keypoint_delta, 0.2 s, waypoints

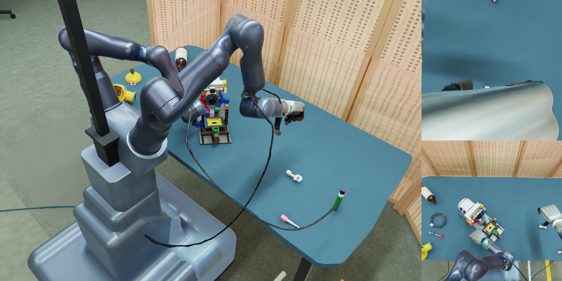R 269 793 904, -15 98 10, 56 0 83, 56, tips -13 84 130, -27 130 150, -30 77 98, -43 78 81, -58 81 72. L -61 954 1097, 16 99 -5, -8 6 99, 0, tips -5 95 105, 15 102 142, 17 78 90, 32 83 76, 51 85 69. Camera 994, 1 69 72, 100 -1 0

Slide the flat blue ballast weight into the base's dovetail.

R500500500497500496502500504t500500500r500500500 L486481499499499500500499500t500500500i500500500
